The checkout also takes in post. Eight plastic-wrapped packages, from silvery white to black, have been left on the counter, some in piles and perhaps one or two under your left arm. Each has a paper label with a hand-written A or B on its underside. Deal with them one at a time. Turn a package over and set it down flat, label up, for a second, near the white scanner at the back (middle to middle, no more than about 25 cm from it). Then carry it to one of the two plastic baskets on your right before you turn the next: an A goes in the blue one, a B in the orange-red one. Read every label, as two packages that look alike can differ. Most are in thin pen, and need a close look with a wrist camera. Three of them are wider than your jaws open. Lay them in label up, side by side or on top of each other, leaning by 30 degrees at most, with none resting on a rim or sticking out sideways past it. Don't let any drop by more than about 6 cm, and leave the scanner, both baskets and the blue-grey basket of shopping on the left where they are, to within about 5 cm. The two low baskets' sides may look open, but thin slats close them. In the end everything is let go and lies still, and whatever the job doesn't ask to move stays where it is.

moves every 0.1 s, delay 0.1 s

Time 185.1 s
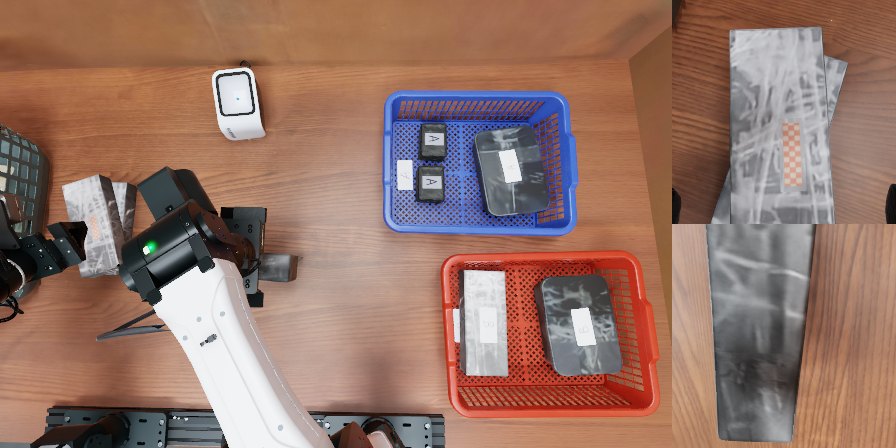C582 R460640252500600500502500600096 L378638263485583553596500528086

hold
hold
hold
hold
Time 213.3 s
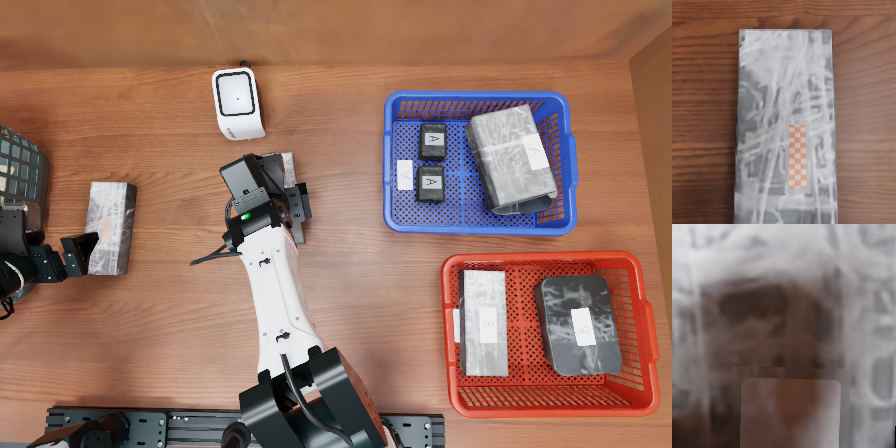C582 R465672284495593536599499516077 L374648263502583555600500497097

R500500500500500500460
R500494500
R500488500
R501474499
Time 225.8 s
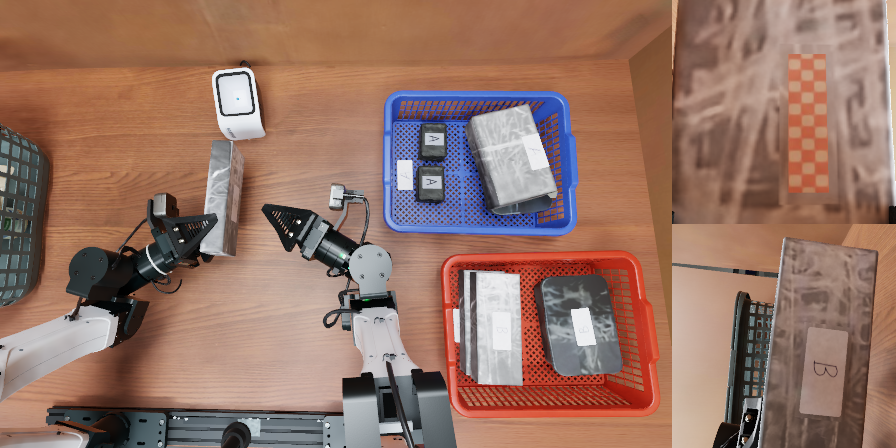C582 R469637271414500552502600504097 L447643268587506549503400507072

R492511495494497502500 L504485504505502498490
R493511496495498501500 L504485504505502498490
R493511497495498501500 L503488503504502498490
R495510497496499500500 L502492501503501499490
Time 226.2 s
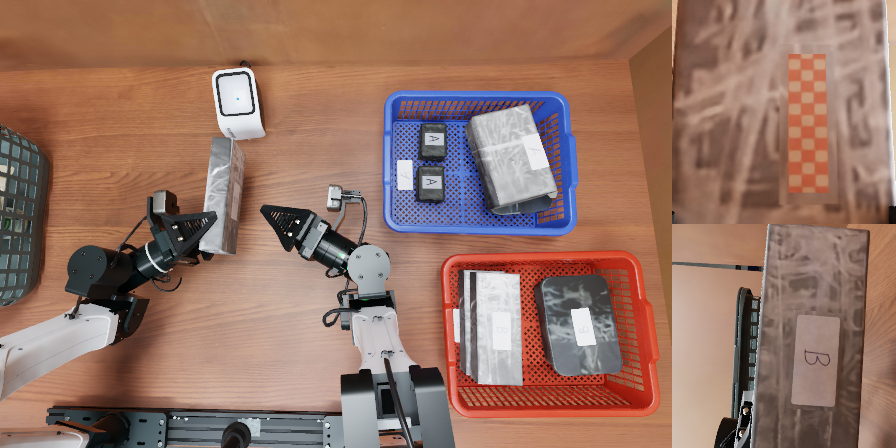C582 R467637271413500550500600501097 L448641268588504548501400505072

R497506498 L501495500
R499503499 L501498500
R500502499 L500498500
R500502500 L500498501
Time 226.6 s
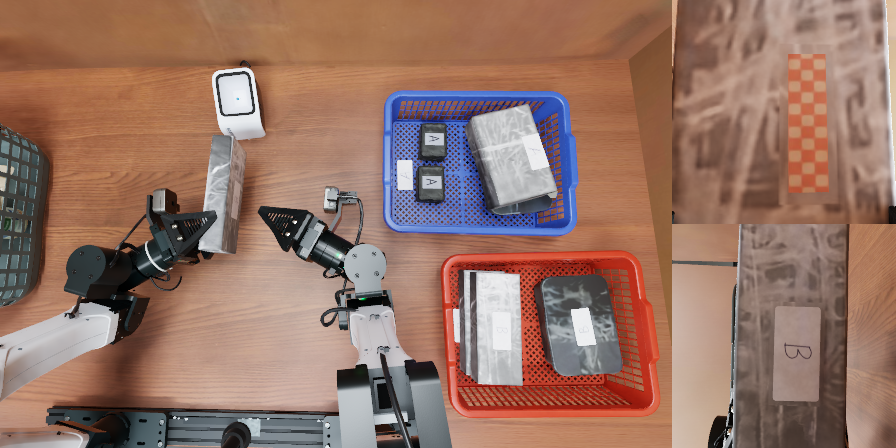C582 R466639270413501549500600499097 L448640268588502547501400504072

R500502500 L500498501
R500502500 L500498501
R501502500
R501502500
R501502500
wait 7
R495502502
R490502505
R478502512
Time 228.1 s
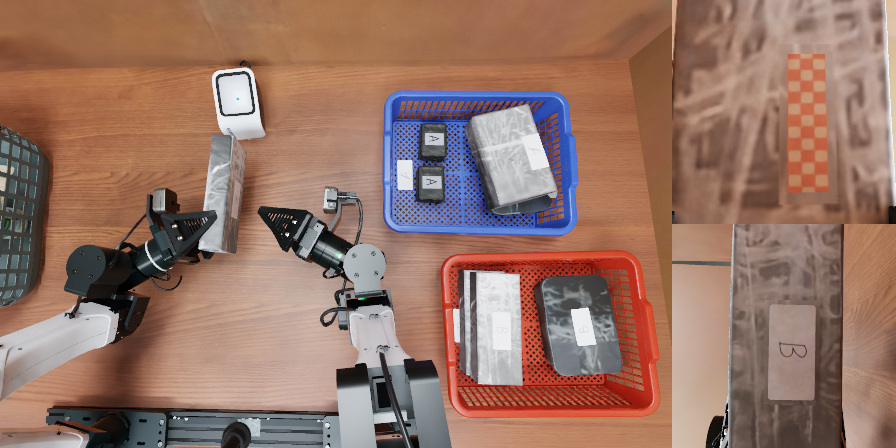C582 R466640270413501549500600497097 L448640268588502547501400504072

R469498520
R464494527503501501500
R465492528503502501500
R470492526502503501500
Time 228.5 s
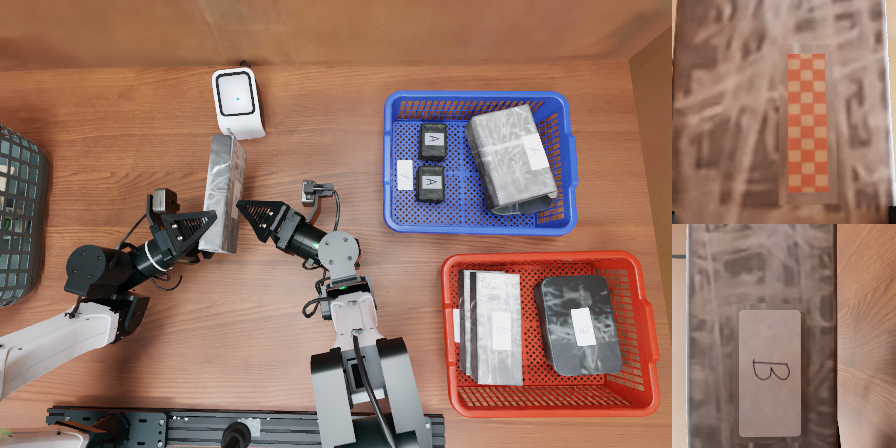C582 R455642274411503546501600496097 L448640268588502547501400504072

R474491523502503501500
R480490519502503502500
R485490516502503502500
R491491513502503502500
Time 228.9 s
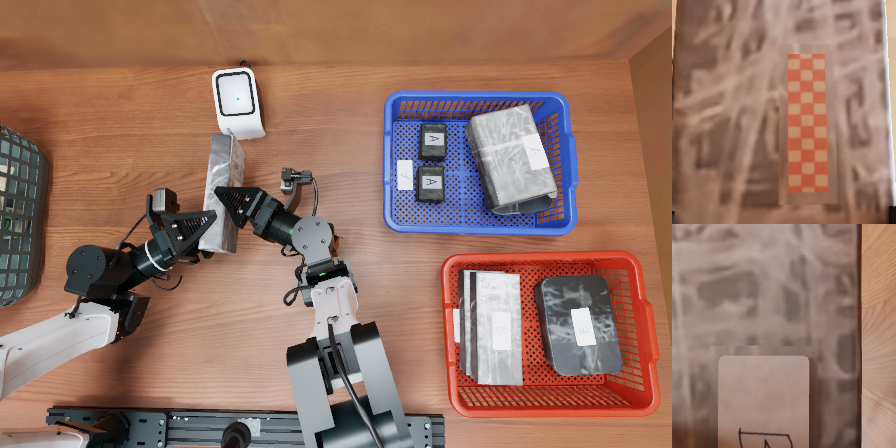C582 R447643279412503547502600496097 L448640269588502547501400504072

R495491510502502502500
R497491508501502502460
R497490507501501502460
R498496506500501501460 L500497499
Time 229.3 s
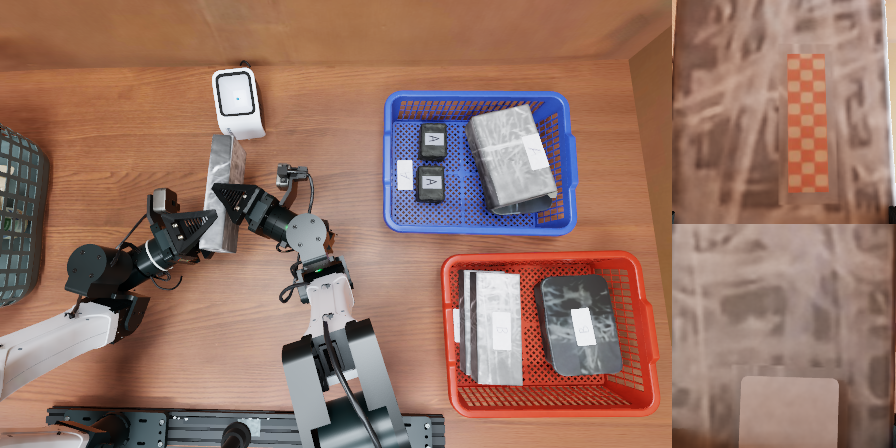C582 R446641281412502548501600498077 L448640269588503548501400505072

R498496505500501501460 L500497498
R498496505500501501460 L500497498
R499497505 L501498498
R499498504 L501499497
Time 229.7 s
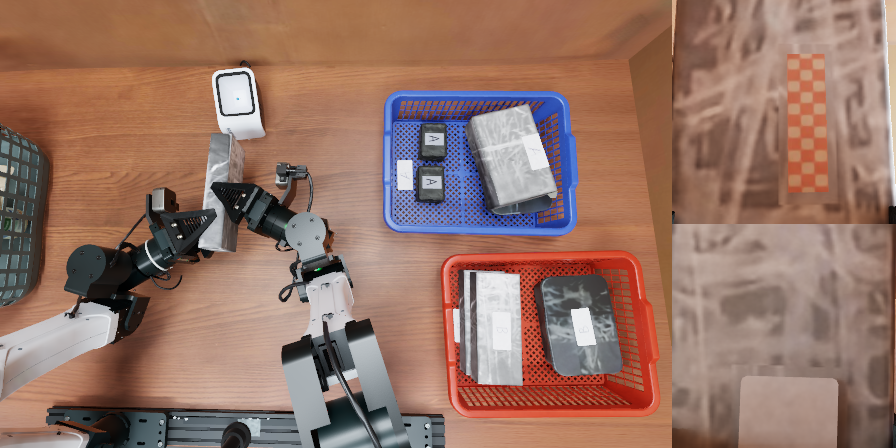C582 R446641281412501547501600499077 L448640269587503549501400504072

R499498503 L501499497
R500499503 L502500497
R500499503 L502500496
R501499502 L502500496
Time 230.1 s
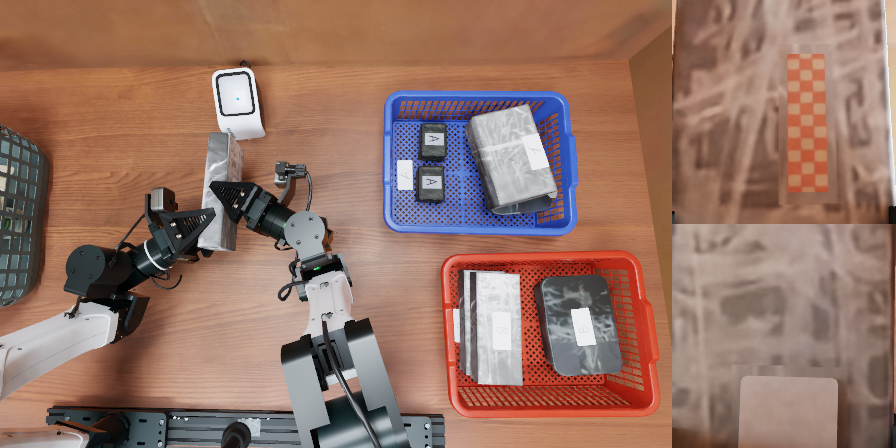C582 R445641282412501547501600499077 L447640270587502549501400504072

R501499502 L502500496
R501499502 L502500496
R501499502 L502500496
R501499502 L502500496
R501499502 L502500496
R501500502 L502500496
R501499502 L502500496
R501499501 L502500497500502500527
R502500501 L503500497500502500527
R501500501 L502501497499502500521
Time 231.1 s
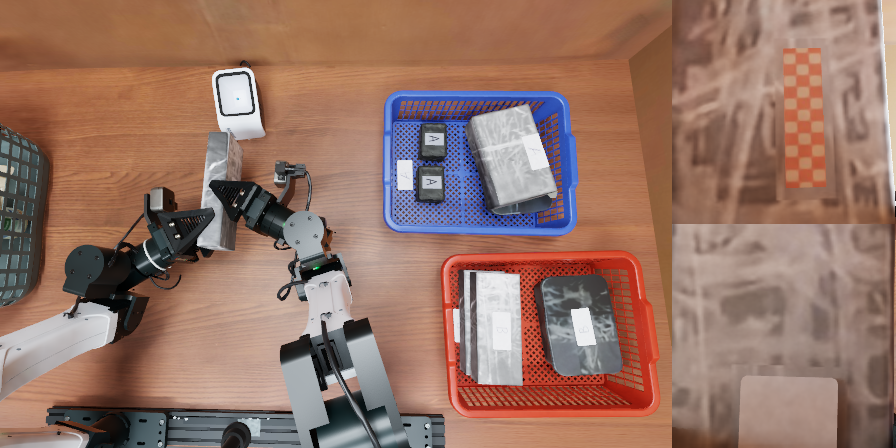C582 R446641283413501549500600496077 L448638268589501547500400502086

R499497496503498499490 L496508506496496500500
R498497495504497498490 L495508508495495500500
R498497495505497498490 L495508508495494500500
R498497495505497498490 L489508505496494500500
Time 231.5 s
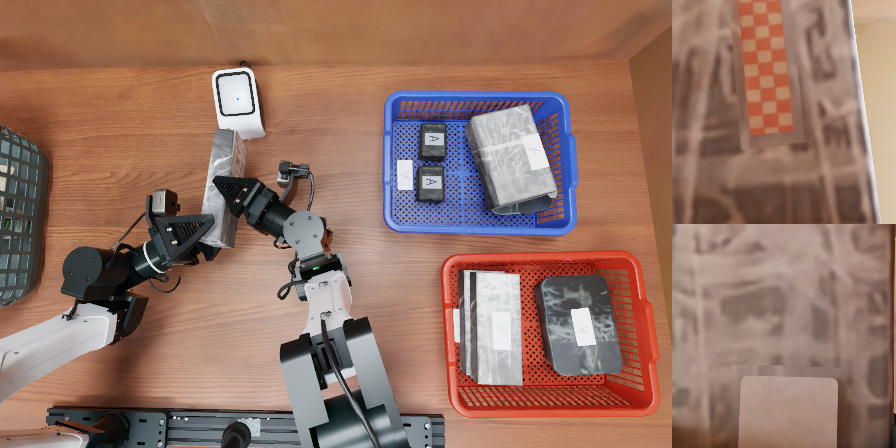C582 R446641284414502551499600494077 L449637266590500543500400500097

R498496495504497499490 L484507501496495500500
R499498496503497497490 L472507492497495501500
R501499496502497496490 L461505485498495501500
R504502497502496489490 L458500484502494505500
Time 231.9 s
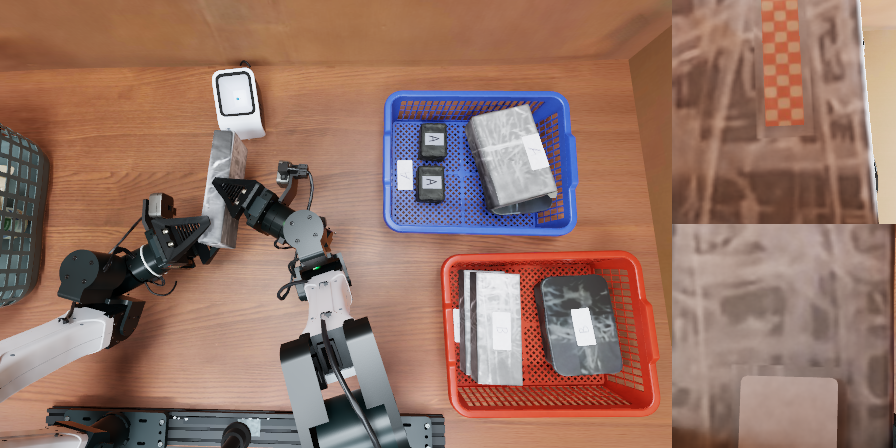C582 R446643283414504550502600495077 L445639265589502545501400503097

R508501499504496483490 L462497483506493510500
R513499500509494474490 L464490486512489520500
R517489505515492469490 L466492487515487528500
R520484509521489464490 L463491489519486538500
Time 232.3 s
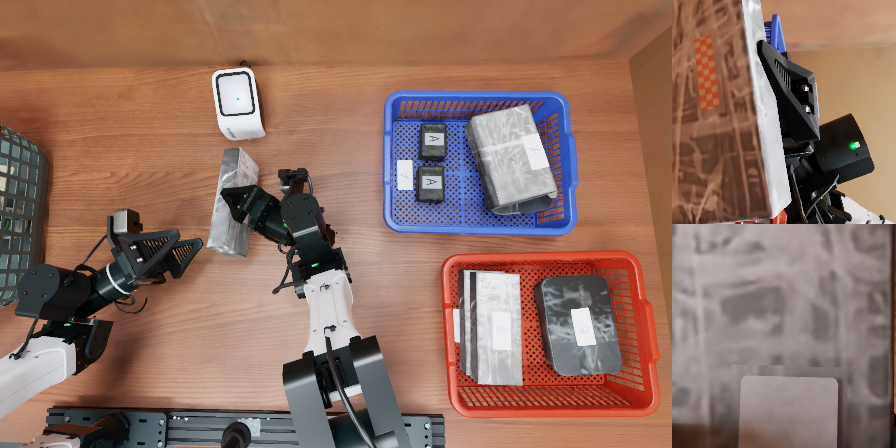C582 R448655280415532542526594480077 L434638259585513552512401504097

R521486513524487460490 L459491493520486545500
R524494515524487456490 L456491495520490550500
R526501517523487453490 L454487501521495554500
R526504518521487452490 L453483505519501556500
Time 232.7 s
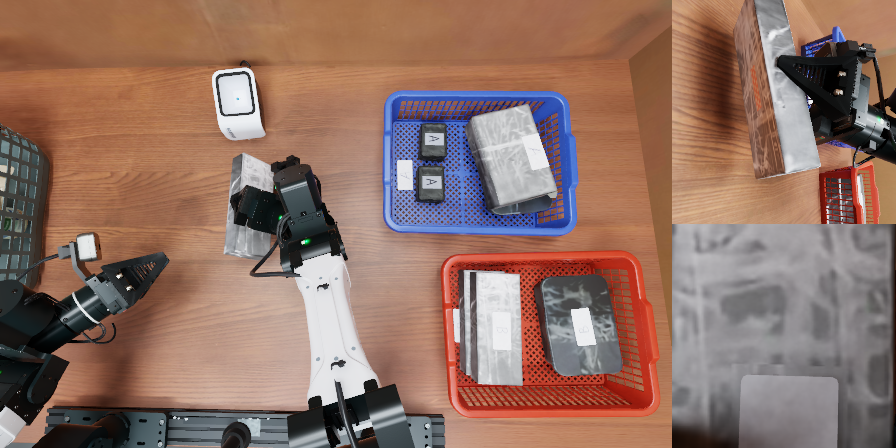C582 R454658279431566532566574490077 L424637252570540559551414499097

R524507517518487451490 L453483504515505557500
R523514515514489454490 L453485503510511557500
R525522513510491456490 L453486502507515556500
R525524510507494463490 L457488503504517551500
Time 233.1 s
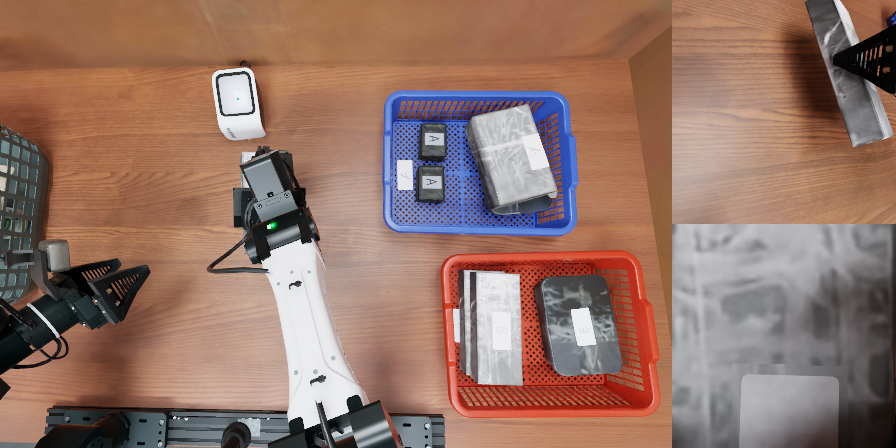C582 R460660281463587533593536509077 L412632249547567558586452486097

R522519509506496469490 L460493503500517546500
R517517508506498478490 L468498503499513535500
R513518508505500484490 L475499505499510525500
R509520506503501490490 L483501504500506516500
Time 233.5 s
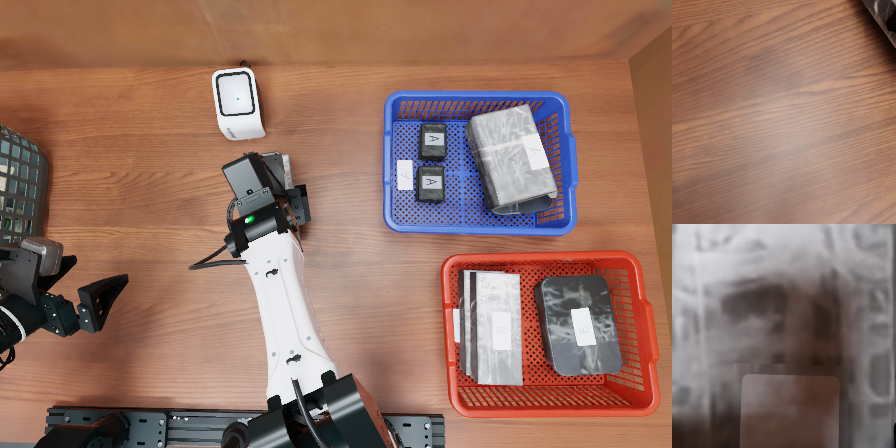C582 R464666282487593534598508517077 L403629248527581552594489469097

R508523502501502493490 L488502505499503509500
R506520499500502495490 L491503504499500506500
R506518495499502496490 L493503504499499504500
R506516493498501496521 L493503503499499503500
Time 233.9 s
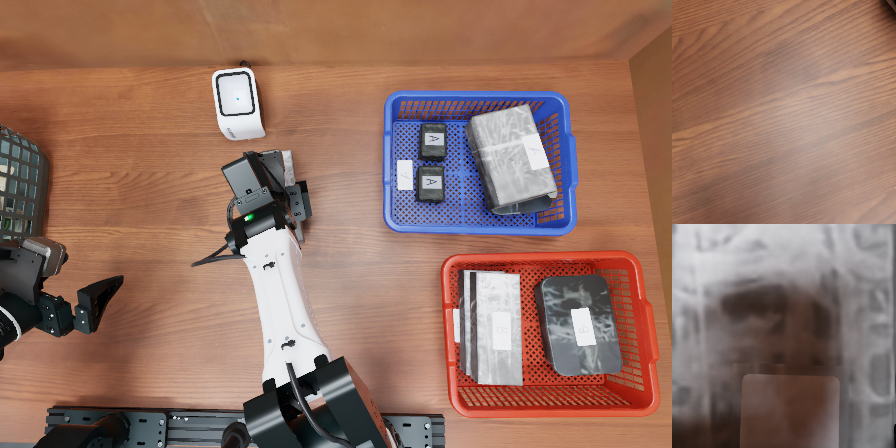C582 R465669285491592538599503517077 L401629248522582552593497464097

R506515492497501496521 L493502503
R506514492497502497518 L495502503
R506514492497502497500 L496501502
R506514492497502497500 L497500501
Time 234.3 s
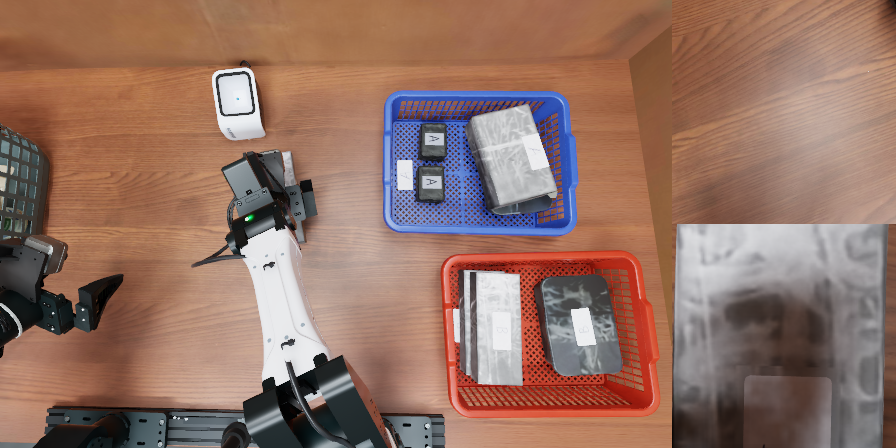C582 R465670285491592538599502517096 L401629249521583552593499464097

R505513493497502497500
R504510494498501498500
R502506497
R501501499
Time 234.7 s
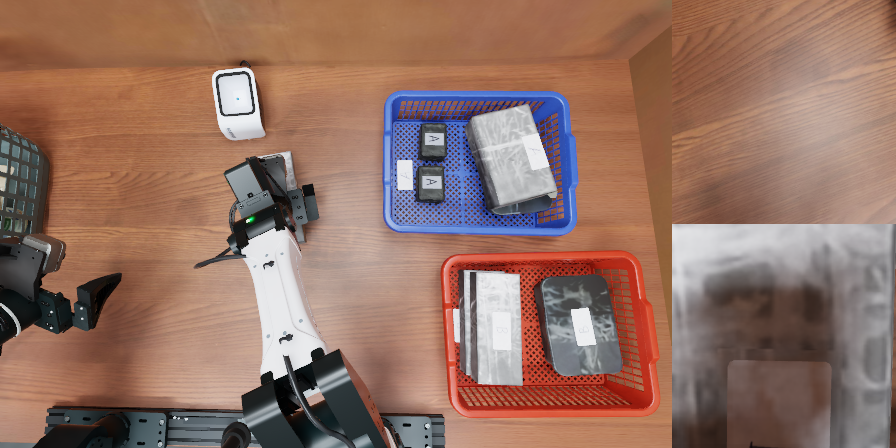C582 R466673283494593536599500517096 L400629249520583552594500465097

R499498502
R497498503
R496496504
R495495505
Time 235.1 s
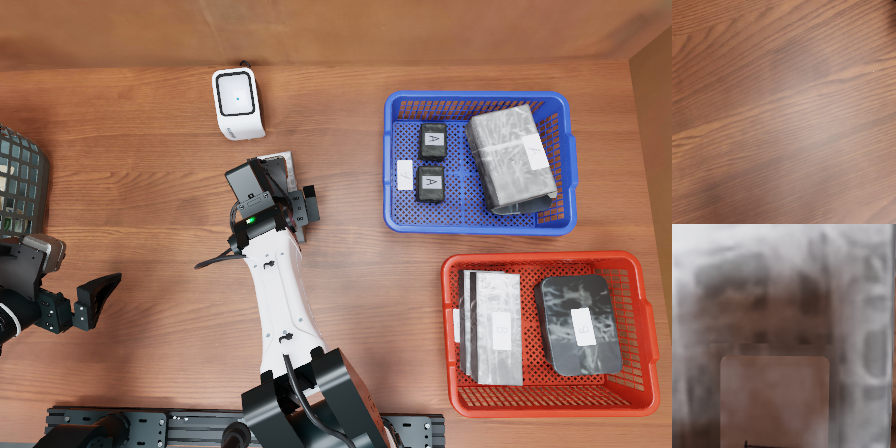C582 R466674283495593535599500516096 L400629249520583552594500465097

R495492507
R494491508
R494491509
R495490508
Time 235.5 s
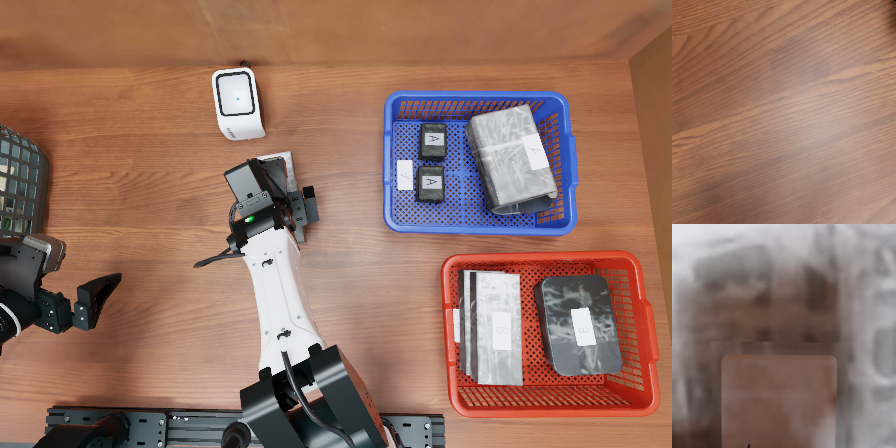C582 R466674282495594534599499516096 L400629249520583552594500465097

R496490508
R496490507
R496490507
R496492506
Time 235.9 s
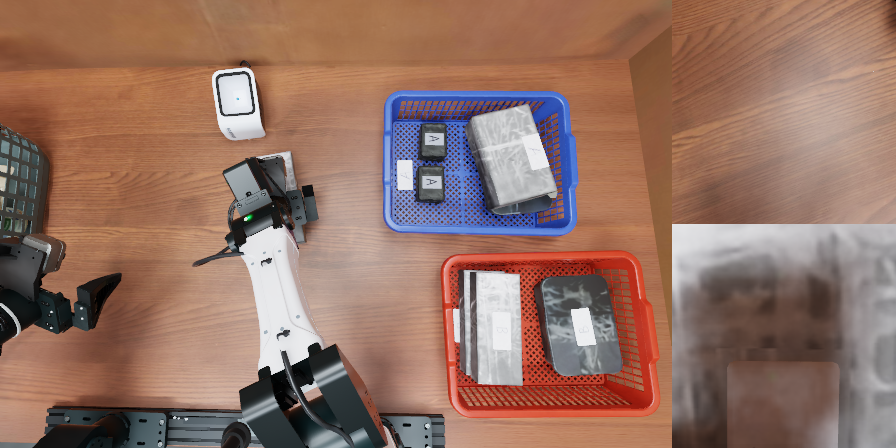C582 R466674283495594535599499516096 L400629249520583552594500465097

R498495504
R499498502
hold
hold
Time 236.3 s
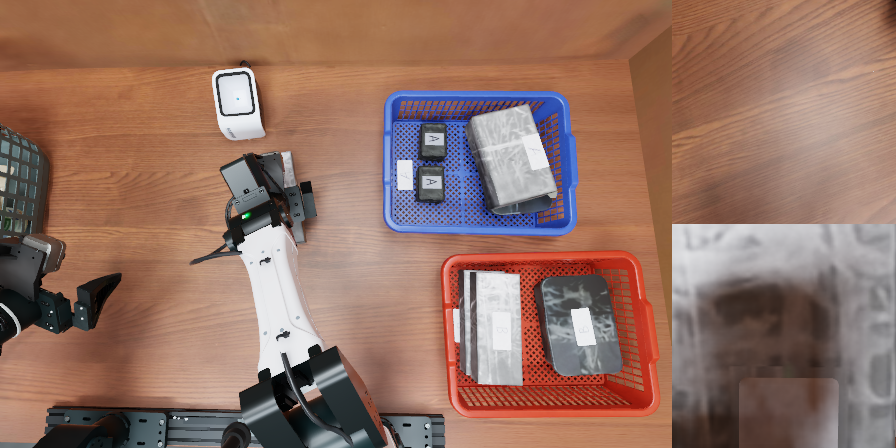C582 R465672284494593536599500516096 L400629249520583552594500465097

hold
R500500500499500500460
R500500500499500500460
R499501500500500500460
R500501500500500500460
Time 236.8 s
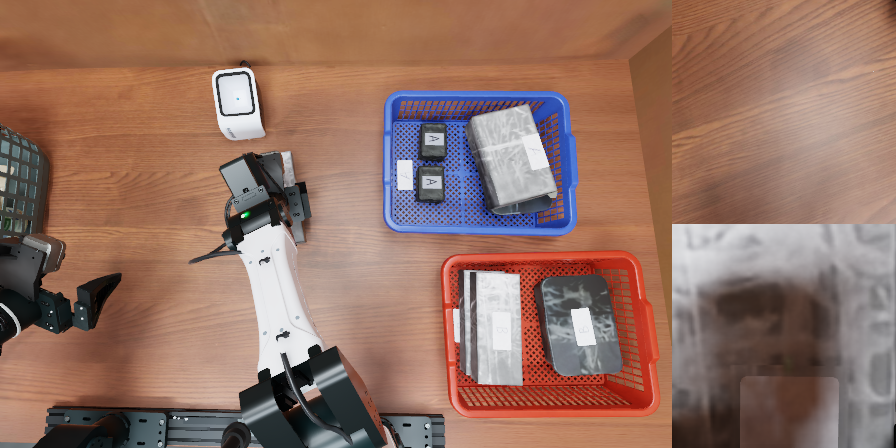C582 R465672284494593535599500516077 L400629249520583552594500465097

R500501500500500500460
R500495500
R500489500
R502476499
R503465499
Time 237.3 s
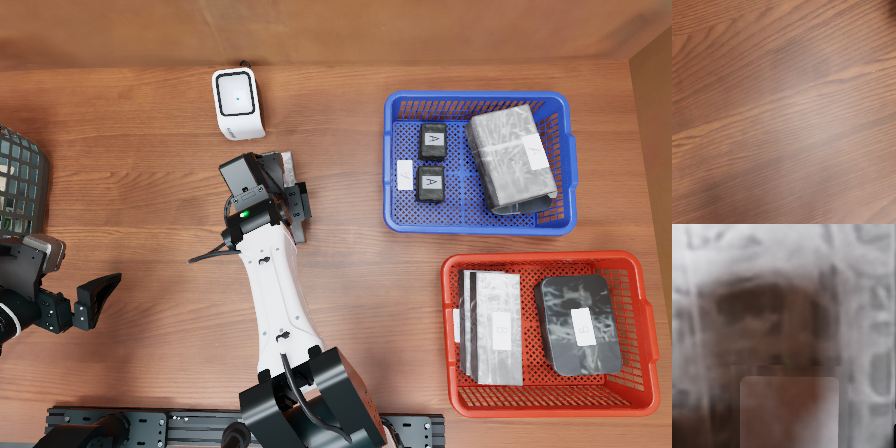C582 R465671284495594534599499516077 L400629249520583552594500465097

R513455498503501502490
R523445497505501503490
R539434491507501504490
R556432485506501503490
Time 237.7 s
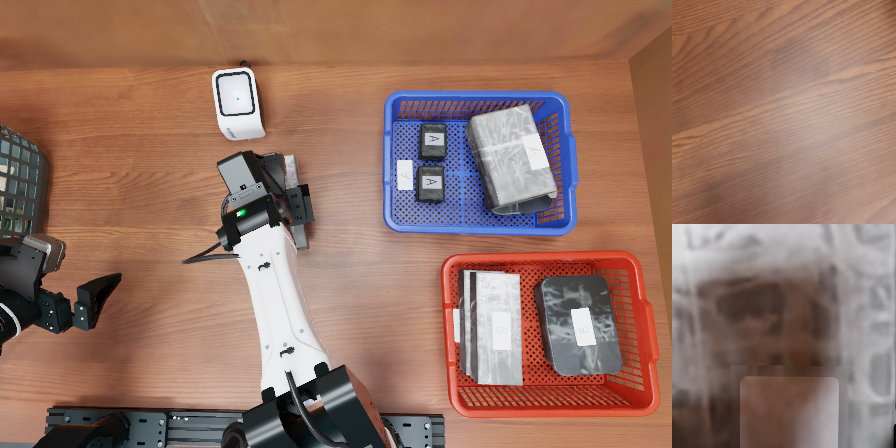C582 R469664281497595531599499515077 L400629249520583552594500465097

R570441476504501502490
R573450472503500502490
R574458467502498502490
R574462466502497501490
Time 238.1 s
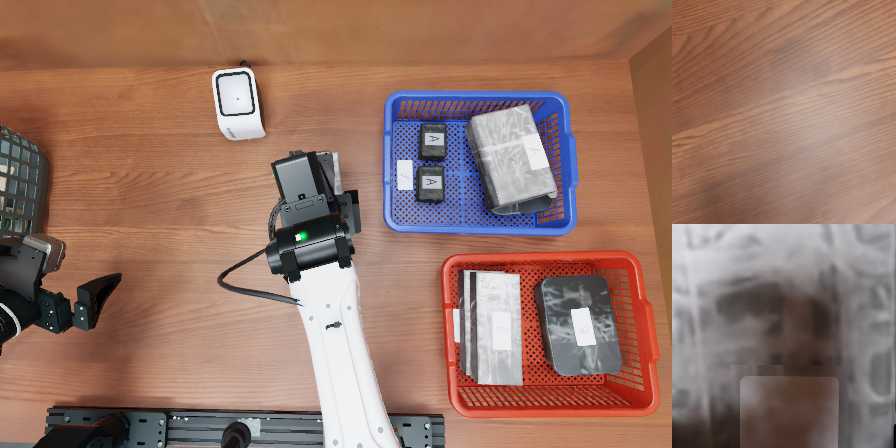C582 R492647274498594534600499508077 L400629249520583552594500465097

R573466465503496501490
R573470464503495501490
R573475462502495502490
R572479462503494502490
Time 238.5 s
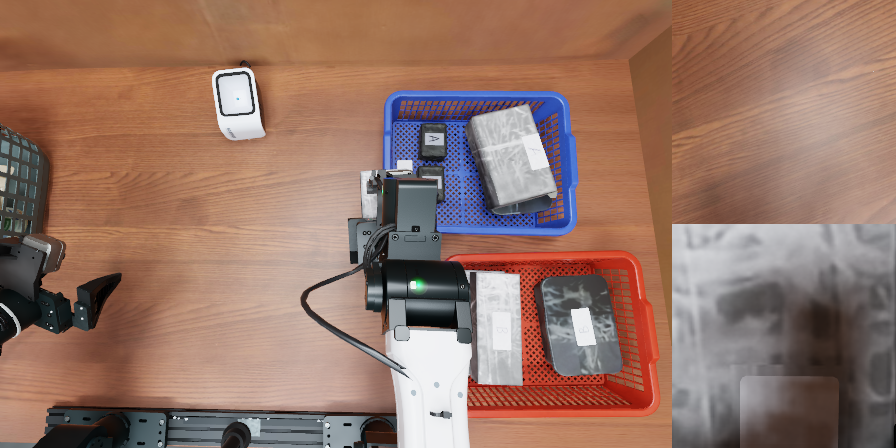C582 R519637263500594534600499503077 L400629249520583552594500465097

R570484463503493501490
R569488463503492501490
R568491464504492501490
R569491468506492500490
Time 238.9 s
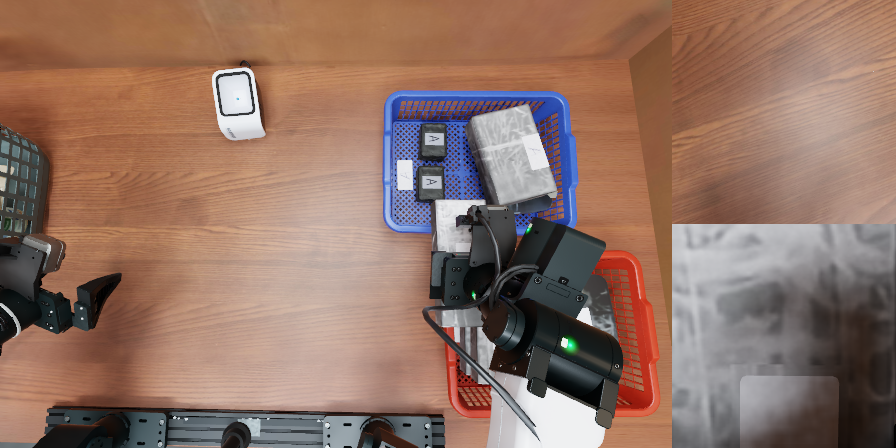C582 R546635249500595531600501498077 L400629249520583552594500465097

R570494473507491500490
R571500474506491500490
R569507474505492500490
R568510475505492500490
